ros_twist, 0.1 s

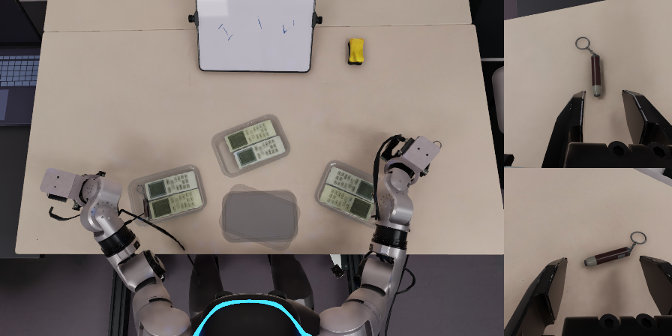R 365 -380 40, 68 -55 -48, -62 -78 0, 65. L 282 399 54, 17 68 -71, 97 -25 0, 34. Camera 153 -13 846, 21 1 -98, -2 -100 -2

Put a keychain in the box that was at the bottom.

right_twist: {linear: {x: 0.000, y: 0.000, z: 0.000}, angular: {x: 0.00, y: 0.00, z: 0.00}}
right_gripper: {position: 0.066}
left_twist: {linear: {x: 0.006, y: 0.074, z: -0.067}, angular: {x: 0.01, y: -0.01, z: 0.14}}
left_gripper: {position: 0.034}
